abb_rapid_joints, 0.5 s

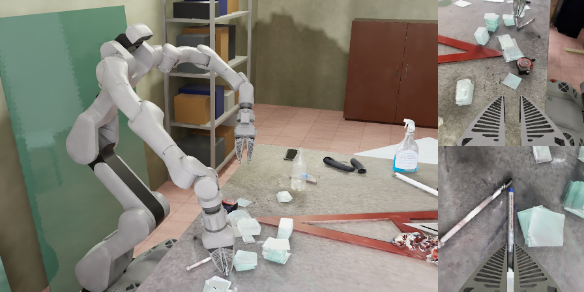R joints 21 -45 -112 -22 12 43 49, 560 -461 20, 14 15 -98, 94 30 18, 9. L joints -3 88 74 -123 -44 24 -40, 430 167 149, 16 -58 -80, -97 -26 -1, 30. Camera 970 -1670 916, -32 88 -34, 94 34 0
T_ROB_R: MoveAbsJ [20.5,-44.8,-112.4,-21.6,11.8,43.2,48.6], vmax, fine, tool0;
T_ROB_R: g_MoveTo 9.1;
T_ROB_L: MoveAbsJ [-3.0,87.6,74.4,-122.6,-43.7,24.5,-40.2], vmax, fine, tool0;
T_ROB_L: g_MoveTo 30.5;

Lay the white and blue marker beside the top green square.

T_ROB_R: MoveAbsJ [33.9,-60.5,-117.7,-56.6,9.3,24.7,49.6], vmax, fine, tool0;
T_ROB_R: g_MoveTo 0.0;
